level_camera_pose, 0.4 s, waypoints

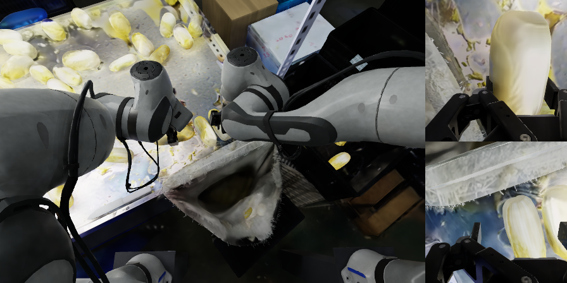R 66 719 362, 0 100 -1, -99 -1 -16, 88. L -139 717 326, 1 100 0, -21 0 98, 57. Camera 830, 0 92 38, 100 0 0
R516680341500600499401499484088 L465679331501600500479500598057

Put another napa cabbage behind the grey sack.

R528681330498600499401498514088 L467679332501600500450500586017
